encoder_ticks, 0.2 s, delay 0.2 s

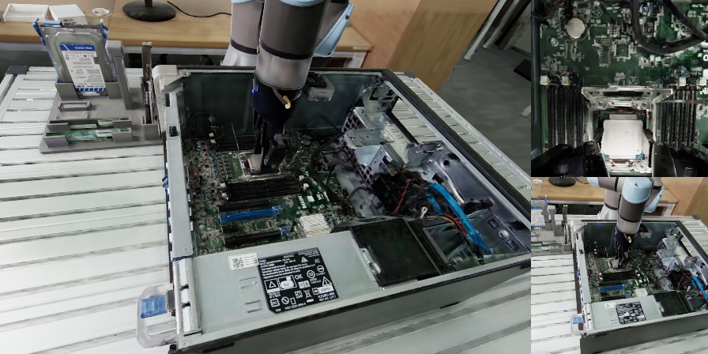R joints 58 -95 145 -141 -90 59, 336 -52 42, 0 0 -100, 100 -1 0, 41. Camera 692 -204 410, -62 28 -73, 26 95 15
2713,965,3698,449,1021,2722,41

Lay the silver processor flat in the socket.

2712,966,3699,447,1021,2728,54
